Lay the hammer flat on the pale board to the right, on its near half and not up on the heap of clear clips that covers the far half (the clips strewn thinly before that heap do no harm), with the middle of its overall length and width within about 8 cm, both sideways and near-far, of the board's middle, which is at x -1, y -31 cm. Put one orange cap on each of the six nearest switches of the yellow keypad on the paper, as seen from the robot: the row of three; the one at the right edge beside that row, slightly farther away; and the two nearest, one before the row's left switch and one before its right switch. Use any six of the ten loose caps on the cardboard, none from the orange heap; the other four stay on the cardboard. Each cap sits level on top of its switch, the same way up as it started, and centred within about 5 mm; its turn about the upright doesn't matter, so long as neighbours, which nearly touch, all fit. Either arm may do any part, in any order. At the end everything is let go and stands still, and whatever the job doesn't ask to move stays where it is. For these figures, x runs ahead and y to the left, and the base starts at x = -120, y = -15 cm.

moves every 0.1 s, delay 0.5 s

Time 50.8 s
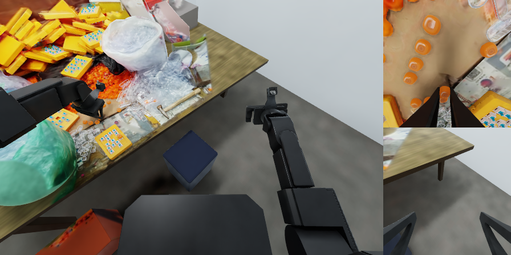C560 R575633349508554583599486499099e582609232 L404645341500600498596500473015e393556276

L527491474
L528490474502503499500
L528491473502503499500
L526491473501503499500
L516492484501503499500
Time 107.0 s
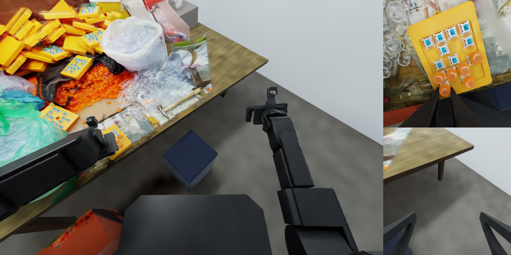C560 R575633349508554583599486499099e582609232 L427643302491598519591500542017e386572245

hold
L500498501
L500496500
L500492501
L500489502
L501480503502502500500
L501471505503502500500
L504457511507507502500
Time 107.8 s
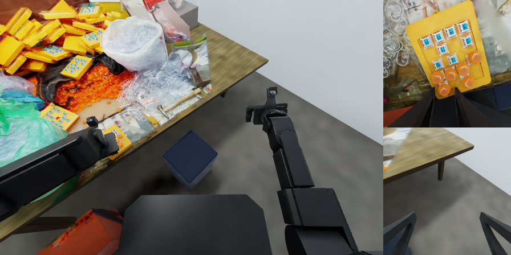C560 R575633349508554583599486499099e582609232 L428643302492598519591500542030e386572245

L509450515510512503500
L512457513509511502500
L508468509507508502500
L504484503504505501500
L500490502502503501500e498497499
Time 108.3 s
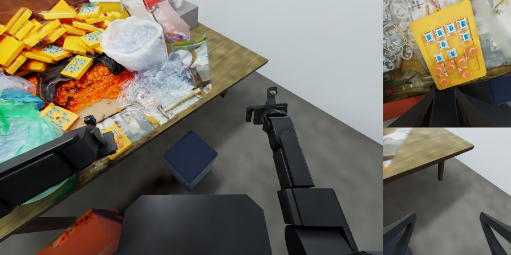C560 R575633349508554583599486499099e582609232 L429638301492598518591500542030e385570246

L497494501
L498496501
L499498499
L498498499
L498497500
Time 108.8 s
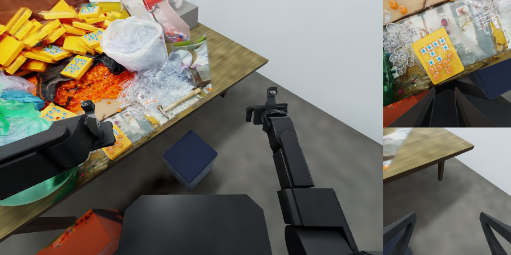C560 R575633349508554583599486499099e582609232 L433625305492596528595499530030e382563251

L498498499
hold
hold
hold
hold
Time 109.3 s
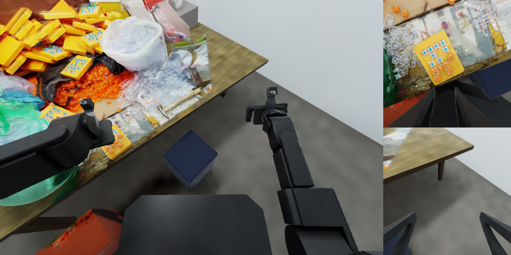C560 R575633349508554583599486499099e582609232 L432624305491595529595500530030e382563251

hold
hold
hold
hold
hold
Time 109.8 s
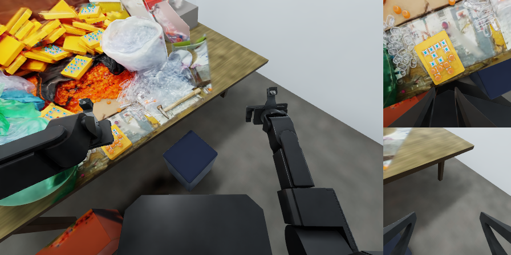C560 R575633349508554583599486499099e582609232 L432623305491595529596500530030e382563250

hold
hold
hold
hold
hold
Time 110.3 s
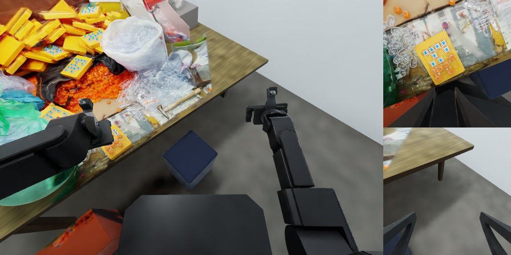C560 R575633349508554583599486499099e582609232 L432623305491595529596500530030e382563250

done
